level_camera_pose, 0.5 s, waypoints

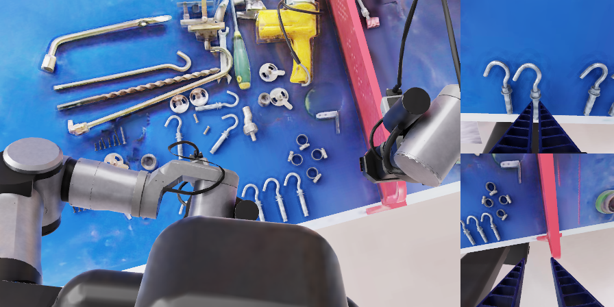R 273 988 114, 0 100 0, 100 0 9, 39. L -24 1136 36, 0 100 0, 95 0 30, 9. Camera 1162, 0 99 15, 100 0 0
R568747278500600500600500509039 L494784259500600500595500530009

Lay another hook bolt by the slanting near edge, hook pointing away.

R568747278500600500600500509040 L494786259500600500596500527000
